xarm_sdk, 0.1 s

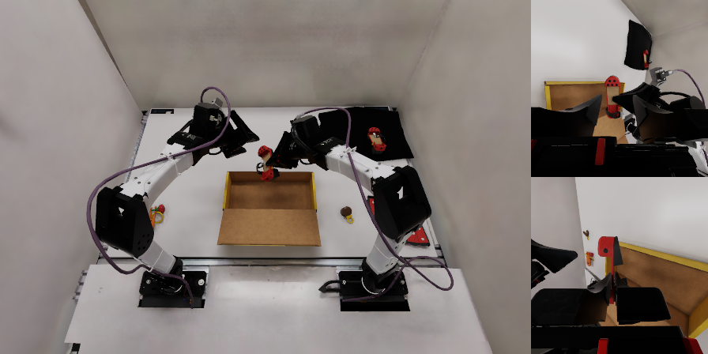R 354 3 170, 43 66 -62, 6 -71 -71, 3. L 383 79 231, 64 -50 -58, 8 -71 70, 66. Camera -209 2 946, 54 2 -84, 1 -100 -2
right.set_servo_cartesian([353.7, 2.9, 169.9, -131.3, -19.9, -16.7])
right.set_gripper_position(34)
left.set_servo_cartesian([382.7, 79.1, 231.3, 129.7, -24.9, 33.0])
left.set_gripper_position(647)

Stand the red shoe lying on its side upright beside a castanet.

right.set_servo_cartesian([352.8, 4.8, 174.6, -130.5, -20.3, -16.8])
right.set_gripper_position(0)
left.set_servo_cartesian([382.6, 79.1, 231.3, 129.6, -24.9, 33.0])
left.set_gripper_position(651)
